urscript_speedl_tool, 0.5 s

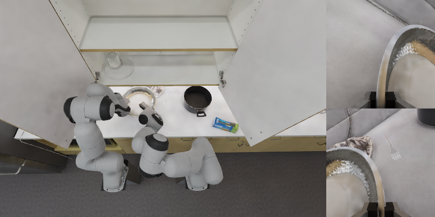R -84 1145 619, 16 73 67, 78 33 -54, 7. L -344 1147 662, 25 79 56, 87 -44 24, 5. Camera 1230, 0 88 48, 100 -1 0

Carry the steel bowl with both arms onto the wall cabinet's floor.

speedl(in_tool([0.027, 0.025, -0.121, -0.09, 0.04, 0.11]), a=5) # right
rq_move(255) # right
speedl(in_tool([-0.008, 0.053, -0.095, -0.05, -0.06, 0.12]), a=5) # left
rq_move(255) # left
